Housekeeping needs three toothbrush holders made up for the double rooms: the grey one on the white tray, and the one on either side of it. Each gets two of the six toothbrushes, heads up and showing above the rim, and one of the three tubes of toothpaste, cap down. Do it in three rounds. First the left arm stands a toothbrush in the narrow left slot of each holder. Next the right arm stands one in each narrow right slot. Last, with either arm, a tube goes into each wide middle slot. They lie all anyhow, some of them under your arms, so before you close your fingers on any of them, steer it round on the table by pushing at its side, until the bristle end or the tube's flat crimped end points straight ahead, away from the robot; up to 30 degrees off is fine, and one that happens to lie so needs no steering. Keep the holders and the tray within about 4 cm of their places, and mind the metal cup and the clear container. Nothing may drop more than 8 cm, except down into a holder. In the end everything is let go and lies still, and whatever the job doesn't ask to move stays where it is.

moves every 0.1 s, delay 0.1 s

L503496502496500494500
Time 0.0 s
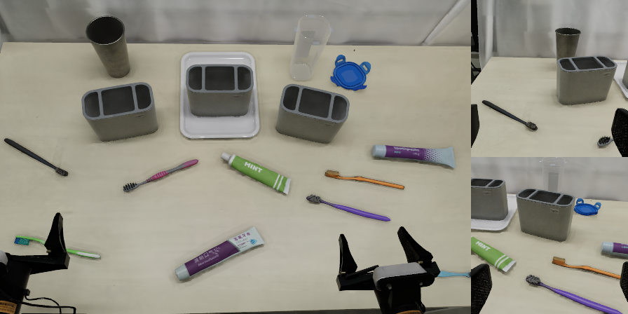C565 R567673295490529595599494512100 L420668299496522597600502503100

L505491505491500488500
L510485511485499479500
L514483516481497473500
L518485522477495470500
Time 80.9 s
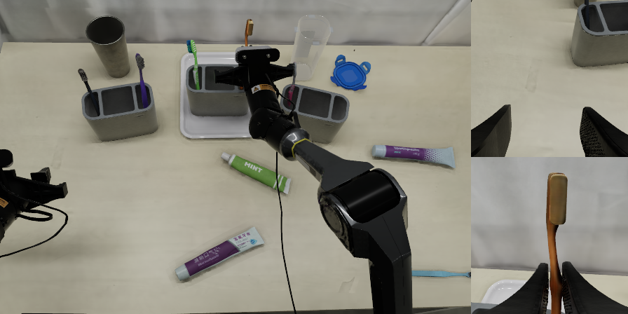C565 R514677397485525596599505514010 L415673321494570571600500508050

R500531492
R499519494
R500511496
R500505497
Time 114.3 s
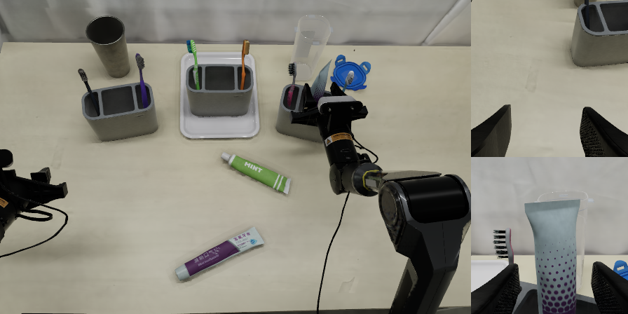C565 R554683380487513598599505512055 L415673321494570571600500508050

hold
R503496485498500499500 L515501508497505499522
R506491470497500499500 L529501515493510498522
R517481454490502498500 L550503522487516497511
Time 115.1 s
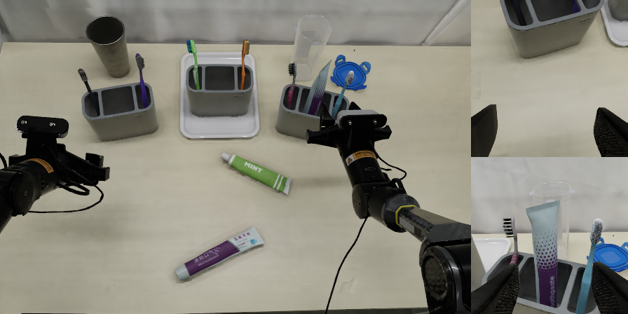C565 R561673359492530595600504508055 L438675330513582555598496483071

R544495432477510495500 L577518501482521503500
R537502429478509497500 L576520493483520505500
R533506428479509498500 L575522488483519506500
R526510435481507499500 L573524480485518508500
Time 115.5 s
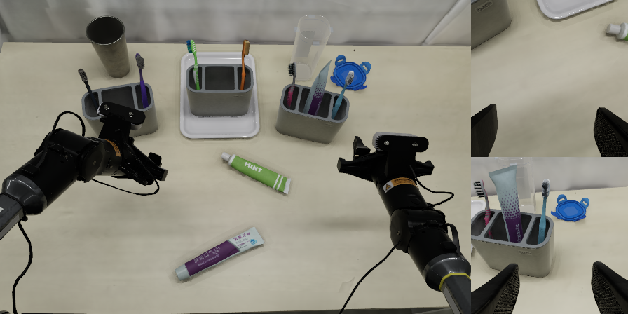C565 R574669336502552585600501496055 L465681331521592534592494460071

R521512443482506499500 L570526475485518509500
R514511463485504499500 L566528468487517510500
R510509478487503500500 L563529464488517511500
R507505491492502499500 L559532459489516511500
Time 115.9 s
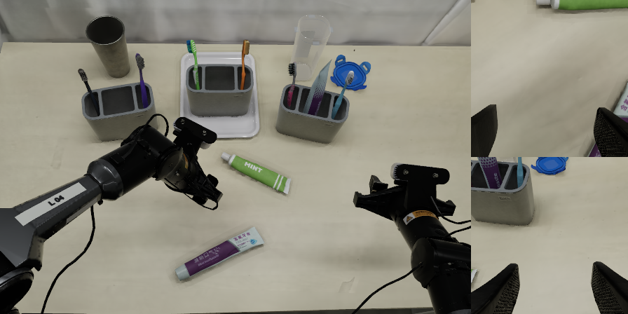C565 R579673319507567574600501490055 L489690322517597515582495443071

R505498498497501499500 L555533456490516512500
R504495502 L544532457492514511500
R504494503 L536530460494512511500
R504494504 L523526470496508508500
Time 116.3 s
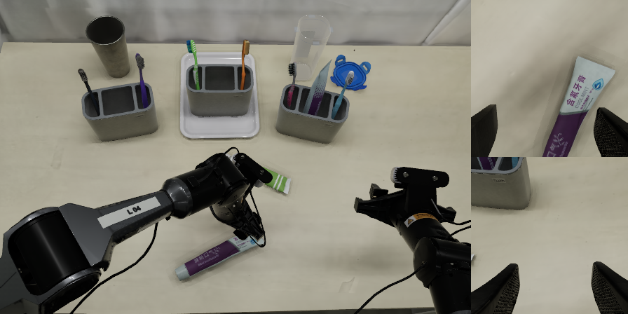C565 R579675317507571570599500489055 L507701308508600503571497429071

R504494504 L514522479497506506500
R503495503 L505513489499503504500
R501498502 L501505495
R501500501
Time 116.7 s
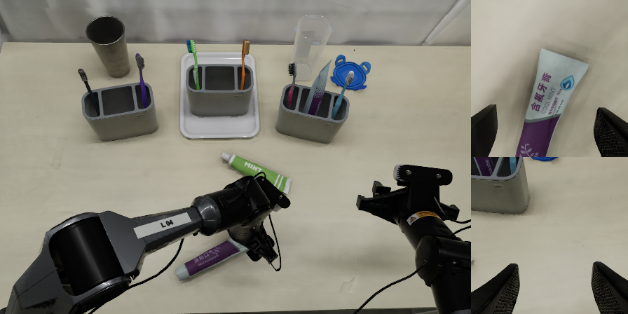C565 R580673318508570571599500489055 L512708302502600500566499425071

L499499499
L499499499
L499499499
L499499499
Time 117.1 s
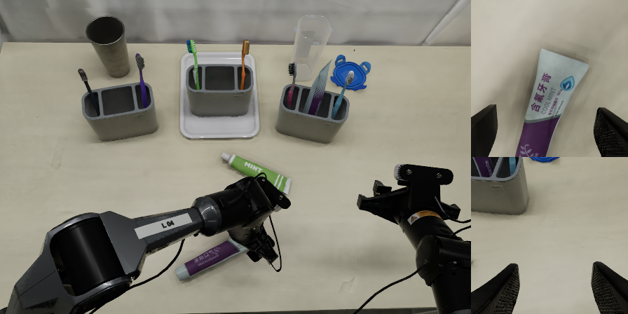C565 R581673318508570571599499489055 L512708302502600500566499425071

hold
hold
hold
hold
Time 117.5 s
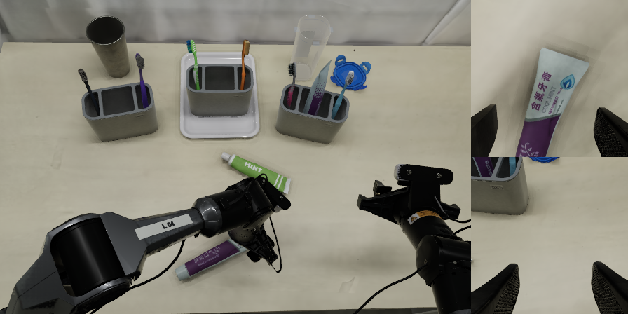C565 R581673318508570571599499489055 L512708301501600500566500425071

hold
L500512500
L500525500
L499530499
L499530499
L498520503
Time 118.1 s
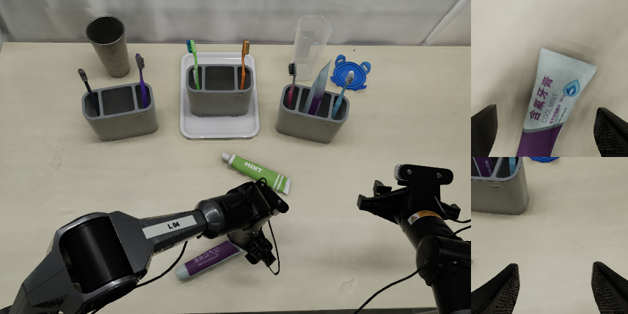C565 R581673318508570571599499489055 L511714301500600500566500425071

L497513507
L493507512500496499500
L490505517499492499500
L481505523499481499500
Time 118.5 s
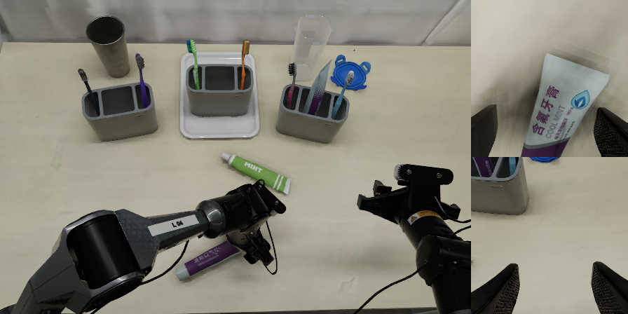C565 R581673318508570571599499489055 L510717303500600500567500426071

L474505527499472499500
L467504525499464499500
L462503523500460499500
L461500518500460498500
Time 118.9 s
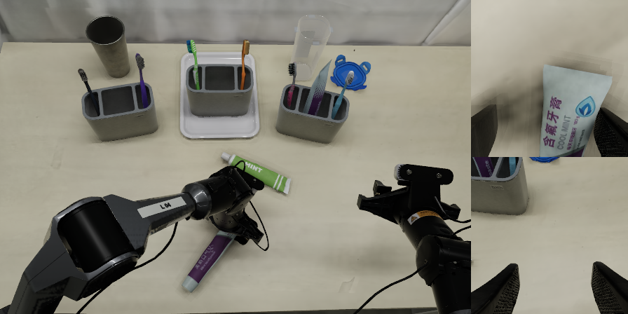C565 R581673318508570571599499489055 L502719311499600499586501449071

L461499514501461498500
L467499508501468498500
L472499504501473498500
L484499501501483498500
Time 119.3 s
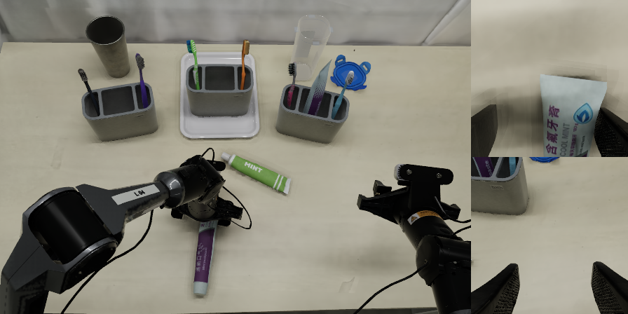C565 R581673318508570571599499489055 L490719315499600499599501487071

L493499500501491498500
L504500491501496498500
L511500481
L513500474
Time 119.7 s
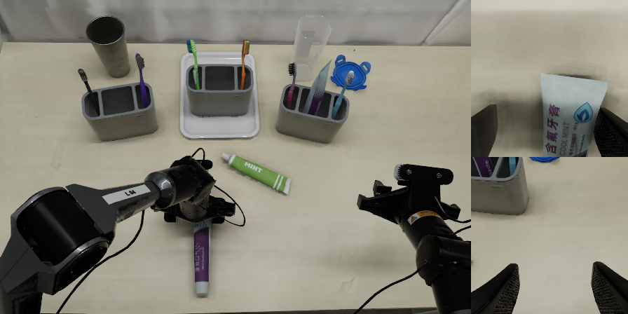C565 R581673318508570571599499489055 L487719313499600500600501498071

L513501472
L508500482
L504500492
L501499498
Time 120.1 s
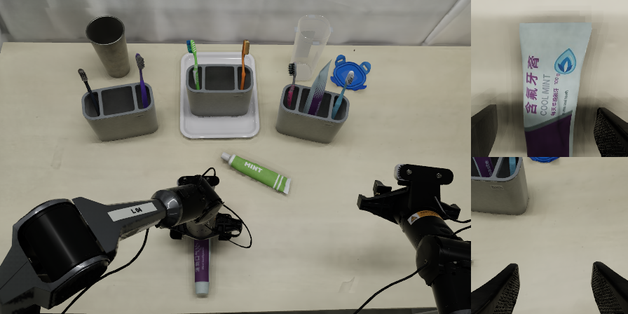C565 R581673318508570571599499489055 L491719306499600500600501498071

L500499500
hold
hold
hold
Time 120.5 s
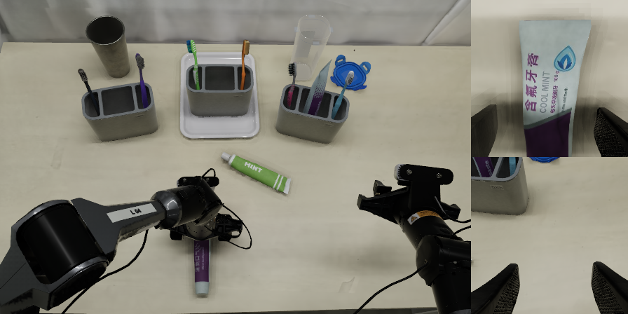C565 R581673318508570571599499489055 L491719305500600500600500498071

hold
hold
hold
hold
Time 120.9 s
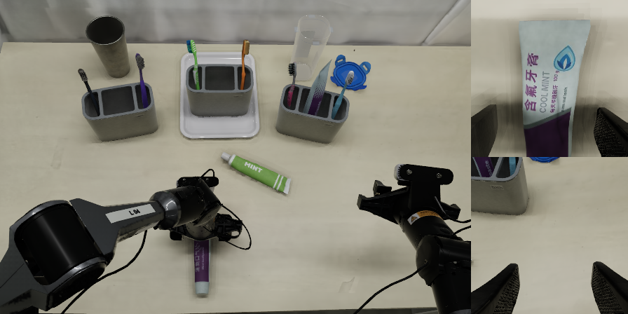C565 R581673318508570571599499489055 L491719305500600501600500498071

L501501497500498500460
L502500494500496500460
L502500495500496500460
L502500497500498500463
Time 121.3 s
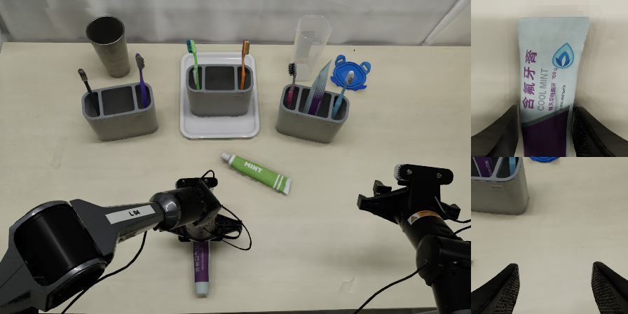C565 R581673318508570571599499489055 L491719305500600501600500501038

L501500499500500500464
L501500499500501500464
L498486508502501498464
L495472517505502495490
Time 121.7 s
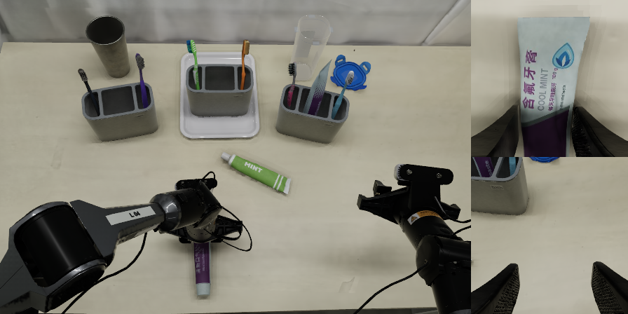C565 R581673318508570571599499489055 L491718304501600501600499503038

L484458536512503491490
L473451550517504488490
L463451557522504488490
L459452560526505489490
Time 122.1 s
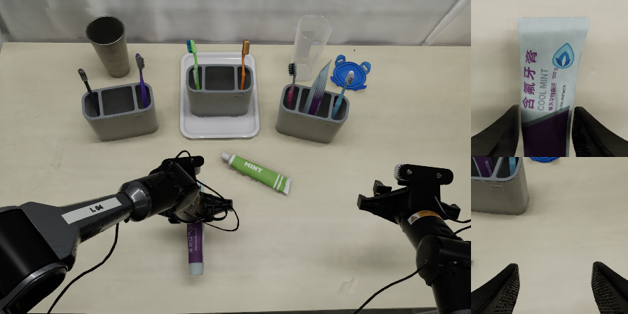C565 R581673318508570571599499489055 L486705315512598513599487501038

L454452557529505493490
L450452554530504496490
L446450549531503499490
L442450545532503502490
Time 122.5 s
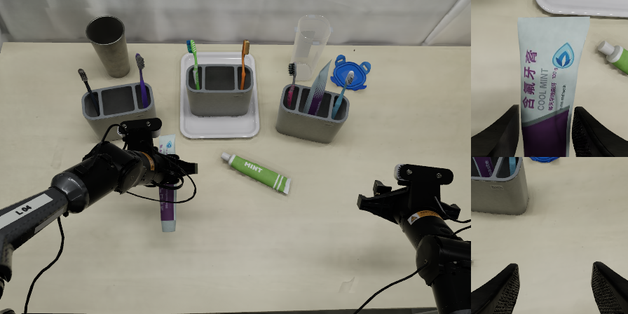C565 R581673318508570571599499489055 L471690334523589540597477493038

L439448539533502506490
L438447535533500509490
L443449530530498510490
L448452526527498511490
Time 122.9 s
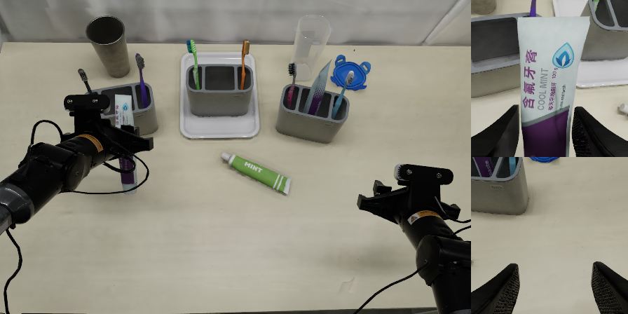C565 R581673318508570571599499489055 L452675346520571568598484487038

L462462522520499510490
L473469520515500508490
L486480514510500505490
L494485510506501503490
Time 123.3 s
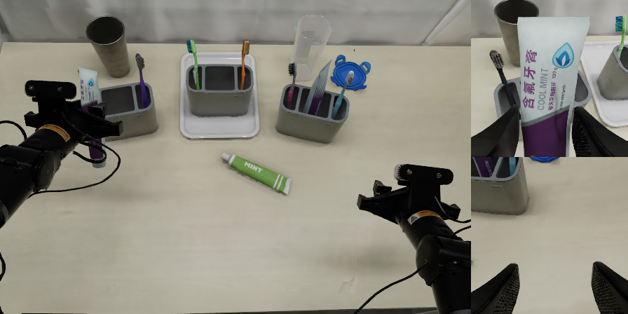C565 R581673318508570571599499489055 L439666353513558581599496487038

L498489507505501501490
L499491506504500500490
L499491506503500500490
L499492505
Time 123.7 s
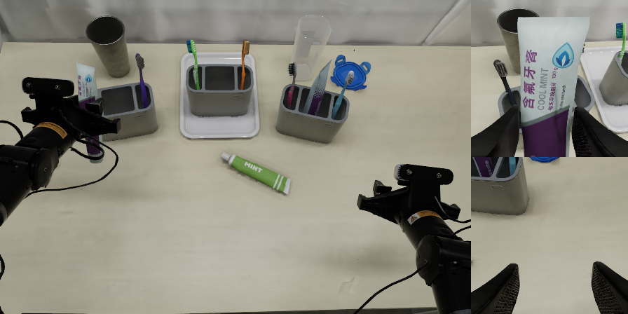C565 R581673318508570571599499489055 L439664354513556582599497486038

L499493504
L499496503
L500498502
hold
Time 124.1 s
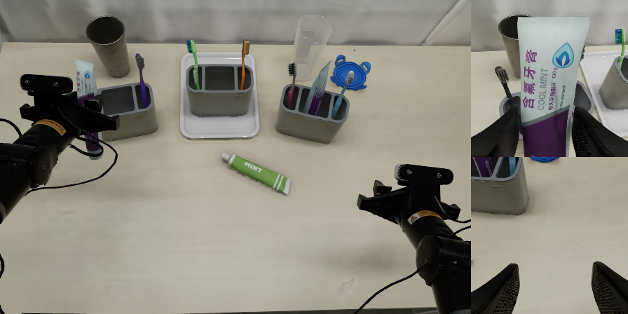C565 R581673318508570571599499489055 L439663355513554583599497486038

hold
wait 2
L502492512507500499490
L503483524513500499490
L505474536521501498490
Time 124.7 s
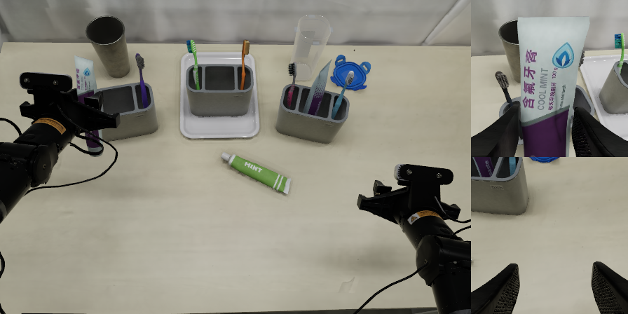C565 R581673318508570571599499489055 L439661357513551585599497486038

L506469543525501497490
L508474542524501497490
L508481538522501497490
L506493531516501498490
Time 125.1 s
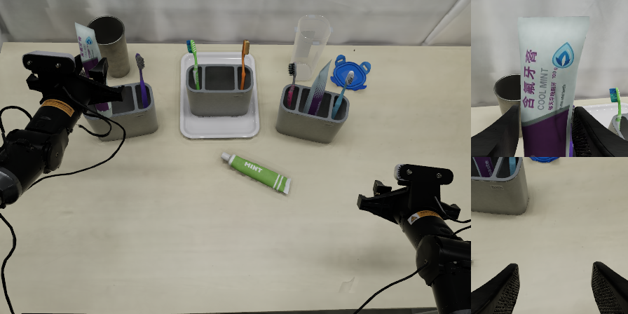C565 R581673318508570571599499489055 L441653371515527595599497485038

L504502526512501498490
L503515519508501499490
L504524514505501499490
L503529508
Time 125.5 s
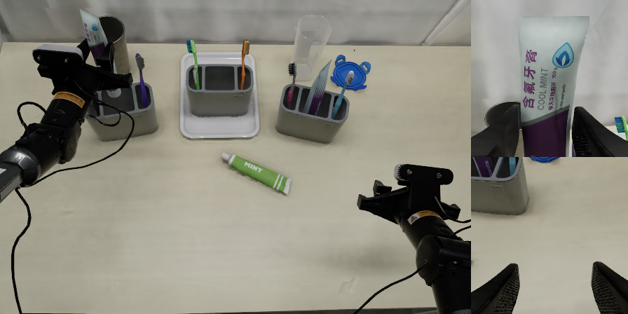C565 R581673318508570571599499489055 L443655379516514598599496484038

L503531503
L502533499
L502534497
L502536496
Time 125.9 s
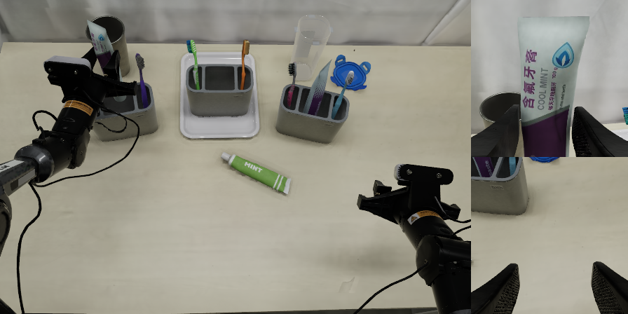C565 R581673318508570571599499489055 L443664381516512598599496484038

L503538496
L503539495
L503539494
L503535493
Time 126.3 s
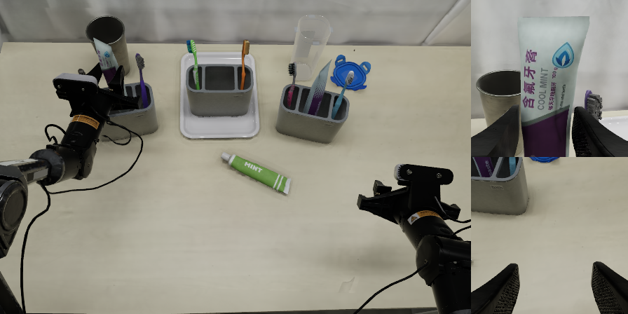C565 R581673318508570571599499489055 L443676381516512598599496484038

L503531493
L503520494
L504511495
L504505496
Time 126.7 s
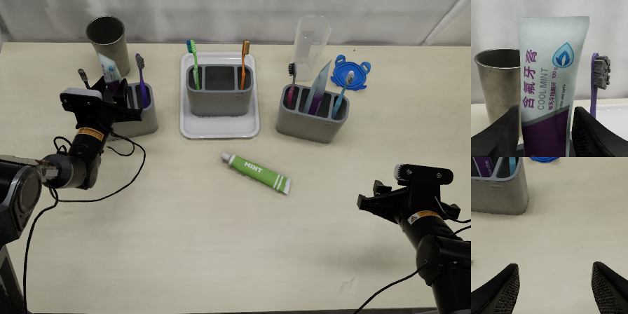C565 R581673318508570571599499489055 L443684380516512598599496484037

L504504496
L503504496
L503505496
L502504497
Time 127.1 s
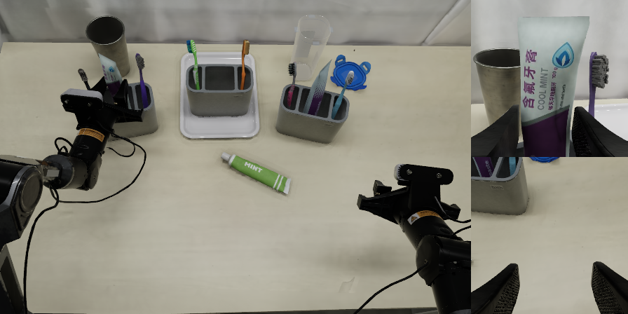C565 R581673318508570571599499489055 L443684379516512598599496484037

L502502498
hold
hold
hold
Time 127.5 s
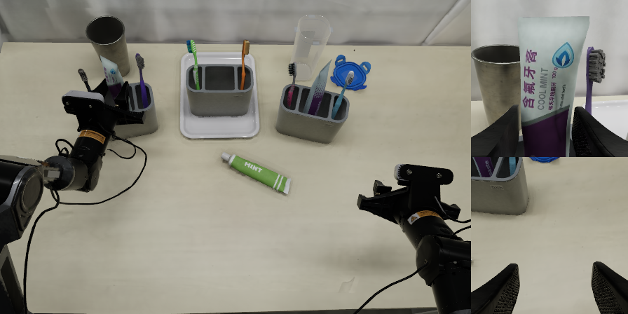C565 R581673318508570571599499489055 L444685379517513598599496484037

hold
L500500499500501500521
L499500499500501500521
L499500499500501500518
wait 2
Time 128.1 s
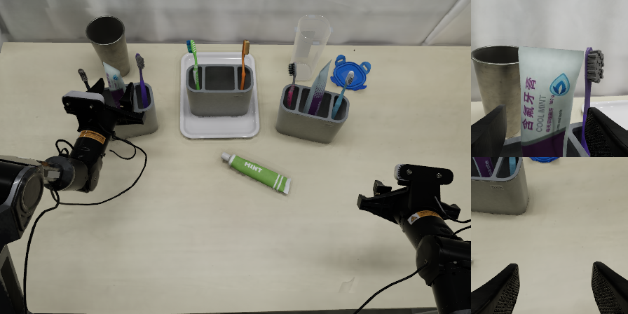C565 R581673318508570571599499489055 L444685379517512598598496483057

hold
hold
hold
hold
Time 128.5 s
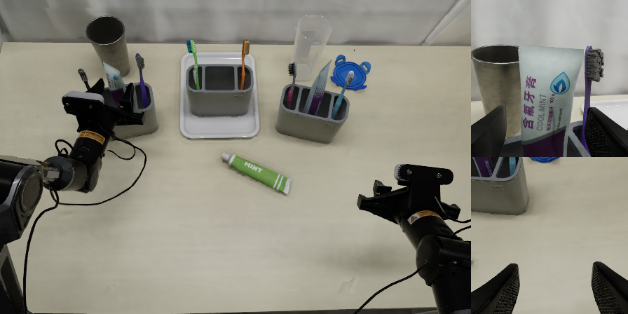C565 R581673318508570571599499489055 L444685378518512598598496483057

hold
hold
R492499508497504507540 L498495486499500500500
R484498517493507513540 L495491471497500500500
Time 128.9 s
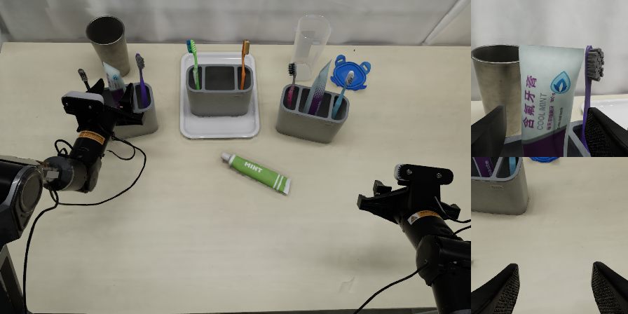C565 R581672318508570571599500489063 L444685378518513598598496483057

R471500528487512521529 L486482457491498502500
R462503534482515525509 L478476450485496503500
R454509536479519526500 L468478446479493504500
R450515534477522525500 L463484445476491504500
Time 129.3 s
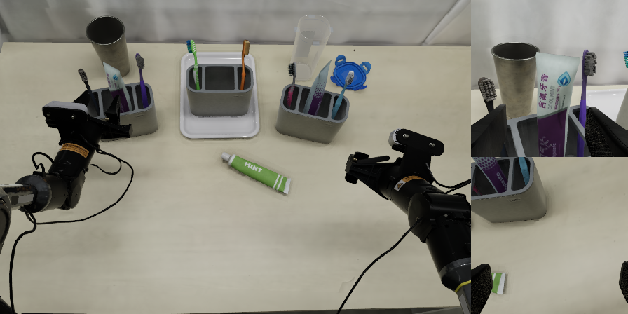C565 R572672329499580560594521474098 L438677364515522596599496486057

R444521531475525521500 L461492439476490504500
R442526527474526518500 L462497434476490503500
R438533521473529514500 L466503430476491502500
R437537516473530510500 L471507429476491501500
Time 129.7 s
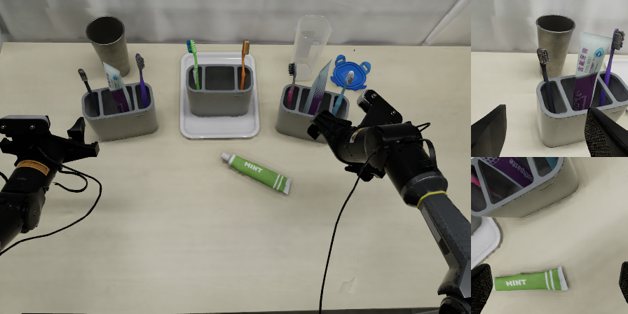C565 R554679341490592539576532443098 L425671345503545589600498498057

R436544508473531505500 L478510436478493500500
R437549501474531501500 L484512443480494499500
R445550493478528497500 L492511462484497498500
R454548489481525494500 L497509478486499497500
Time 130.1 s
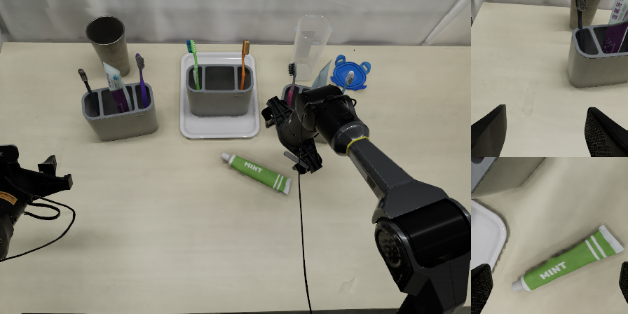C565 R532693347491599515549517414098 L416672325494563578600501507057

R471540487486518493500 L499505491491500498500
R484532488490513494500 L500500497496500499500
R494518490494506495500
R500507494497503497500 L501498501
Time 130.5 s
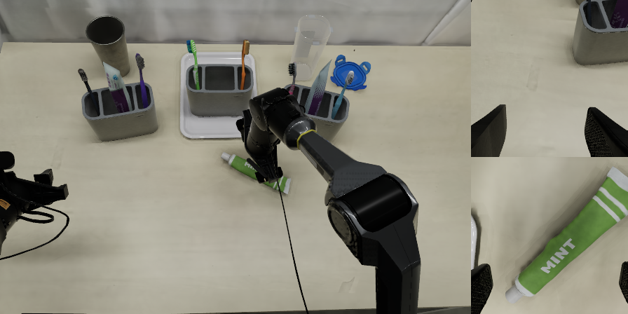C565 R520707344497600501531502405098 L415675321494570571600501508057

R502501496499500497500 L501498501
R502500496 L501498501
R502499496
R502500496
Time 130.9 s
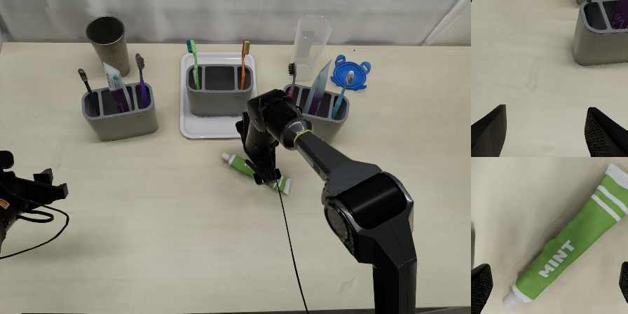C565 R520708344498600500529501404098 L415674321494570571600500509057

R502500497
R501500497
R501500498
hold
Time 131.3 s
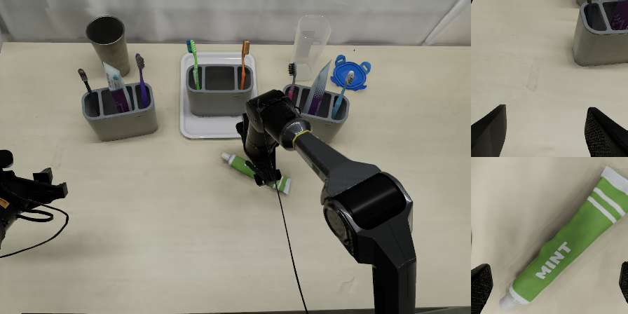C565 R521708344499600500530500405098 L415674321494570571600500509057

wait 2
R499512499
R498525499
R497530499
R498530500
R498522498
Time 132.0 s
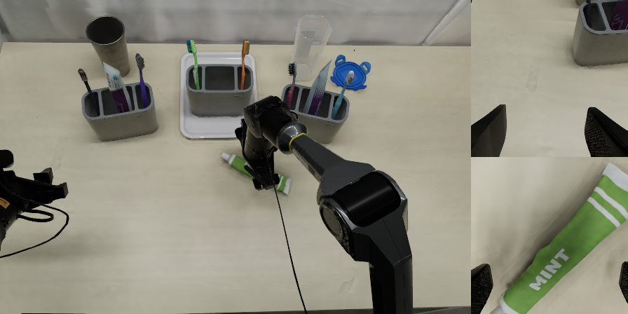C565 R521713343500600499530499405098 L415674321494570571600500509057

R497514496
R495509491500498501500
R493506486500496501500
R493504478500486500500
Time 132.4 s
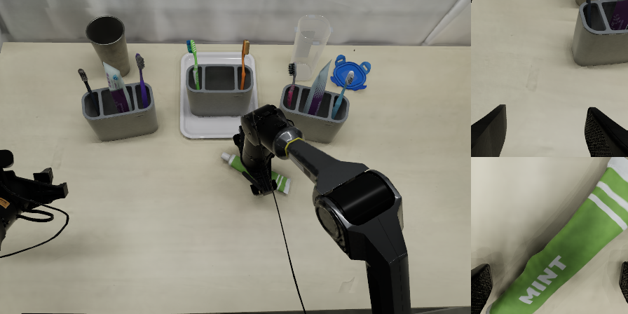C565 R520718341500600499531498405098 L415674321494570571600500509057

R493500472501477501500
R497499466501468501500
R502499463501464501500
R510499464501463501500
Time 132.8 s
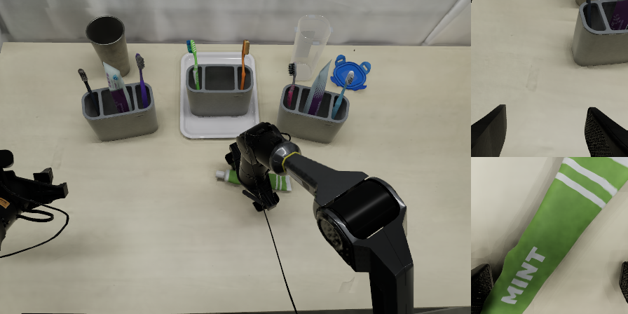C565 R519719331501600498553497415098 L415674321494570571600500509057

R516499466502463501500
R523499470502463501500
R527499474502464501500
R532499480502465501500
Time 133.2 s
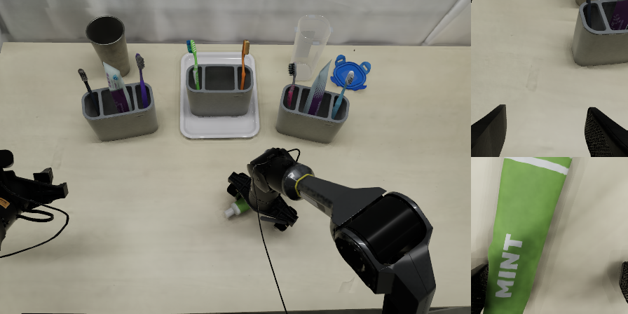C565 R524718318502600497582497443098 L415674321494570571600500509057

R535499486502466502500
R539500494502467501500
R539500498502469501500
R533499502502475501500
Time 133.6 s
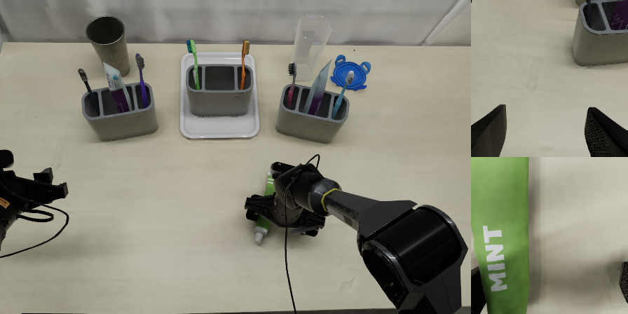C565 R536718312502600497597498477098 L415674321494570571600500509057

R528499504502480501500
R513499508502488501500
R502499510502494501500
R490499520502498502500
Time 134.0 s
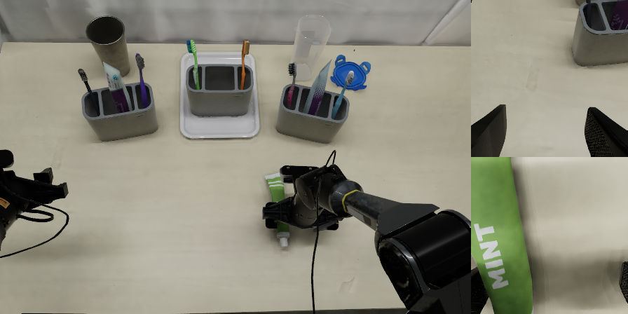C565 R543718312502600498600498498098 L415674321494570571600500509057

R483498531
R480499539
R480501539
R483502534
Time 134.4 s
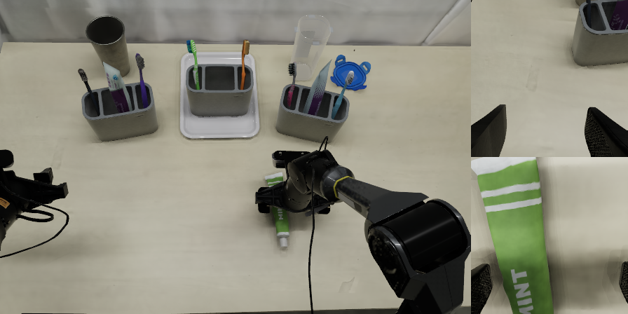C565 R539717322501600500600499499098 L415674321494570571600500509057

R487502529
R492502517
R497502509
R499502503
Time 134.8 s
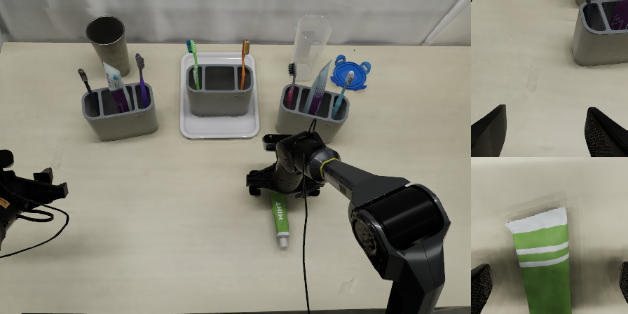C565 R535718331501600500600499499098 L415674321494570571600500509057

R499501503
R499501503
R499501503
R500501502
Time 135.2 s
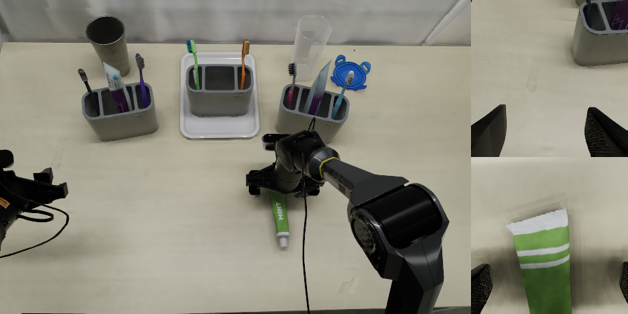C565 R535718331501600500600499499098 L415674321494570571600500509057

R500501502
hold
hold
hold
